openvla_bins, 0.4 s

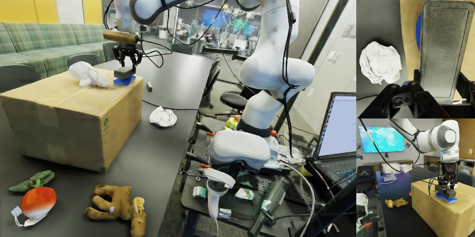R -240 -242 839, -12 80 59, -97 -21 9, 51. Camera 566, 15 -86 -49

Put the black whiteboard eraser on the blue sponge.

127 136 132 129 128 128 32
